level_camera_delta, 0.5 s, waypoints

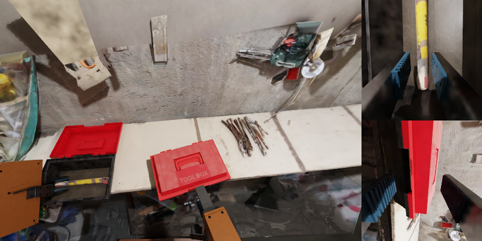R 54 473 94, -27 34 90, -11 -94 32, 56. L -360 528 147, 33 83 44, 6 45 -89, 25. Camera 566, 0 81 59, 100 0 0

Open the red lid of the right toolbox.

R499496501500500500500 L511437506494499501499
